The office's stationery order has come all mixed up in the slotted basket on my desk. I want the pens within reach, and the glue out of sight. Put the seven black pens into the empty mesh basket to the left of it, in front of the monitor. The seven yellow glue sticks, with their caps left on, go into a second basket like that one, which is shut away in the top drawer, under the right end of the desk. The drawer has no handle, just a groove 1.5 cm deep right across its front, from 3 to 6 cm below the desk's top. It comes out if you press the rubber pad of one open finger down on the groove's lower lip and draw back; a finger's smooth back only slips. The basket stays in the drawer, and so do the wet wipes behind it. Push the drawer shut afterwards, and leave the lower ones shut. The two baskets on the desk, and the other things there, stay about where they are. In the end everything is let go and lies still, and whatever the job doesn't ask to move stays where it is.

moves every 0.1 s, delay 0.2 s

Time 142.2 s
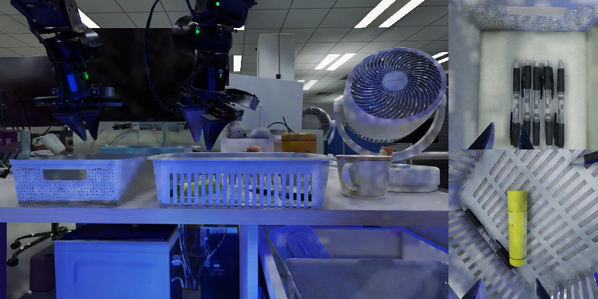C501 R487503372489591539563537431037 L426500388500589546600501499019

R499504503
R498510505
R497526512499500499500
R496540518498500499500
R497544518497500498500
R497539516
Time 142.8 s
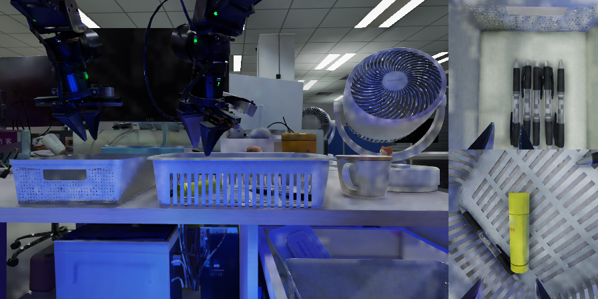C501 R486509374490592538563536431037 L426500388500589546600501499019

R496527512
R495520510
R497513506
R497508504
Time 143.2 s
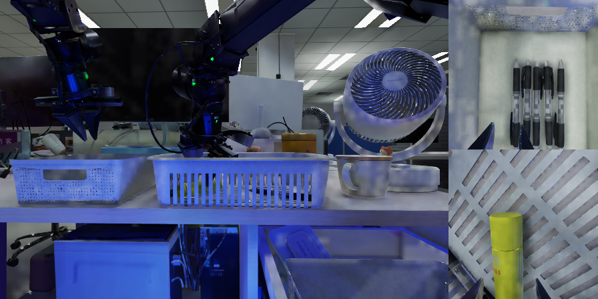C501 R486522379492593537563533430037 L426500388500589546600501499019

R497503502
R498502501
R498502501
R498503500
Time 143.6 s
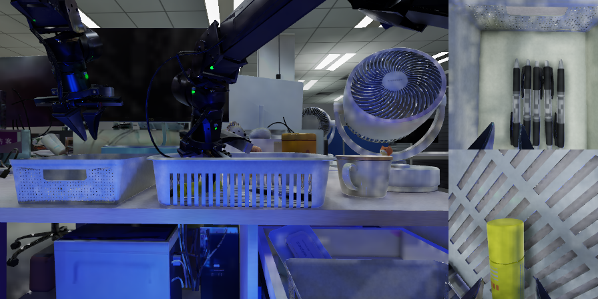C501 R486524380492593537563534430037 L426500388500589546600501499019

R499503500499499501463
R499502500499499500463
R500502500499500500477
R501502499499500500477
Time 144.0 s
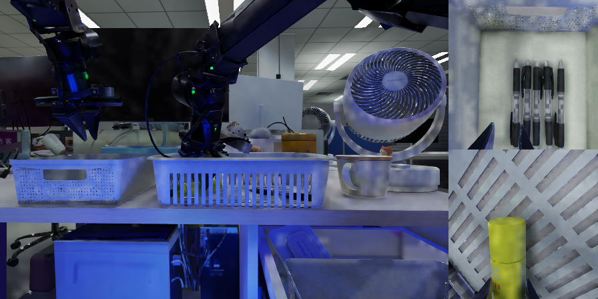C501 R485525380491593537563534430023 L426500388500589546600501499019

R501497498499500500477
R501492498
R501477496501500501490
R501463496504500503490
